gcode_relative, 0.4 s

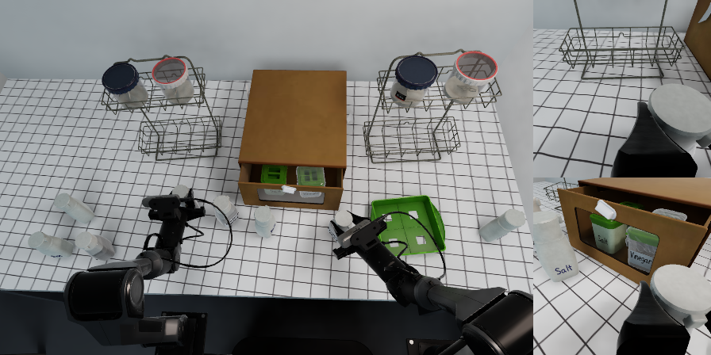R 294 -84 101, 74 55 -38, 60 -80 0, 41. L 342 349 101, 92 12 -38, 13 -99 0, 40. Camera 1 7 915, 44 12 -89, 10 -99 -9

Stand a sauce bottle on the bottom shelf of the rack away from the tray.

T1 G91 G1 X9.3 Y-15.4 Z46.9 A0.0 B-0.2 C-1.9 S0.0
T2 G91 G1 X0.5 Y-0.5 Z18.7 A0.0 B0.0 C0.0 S0.0
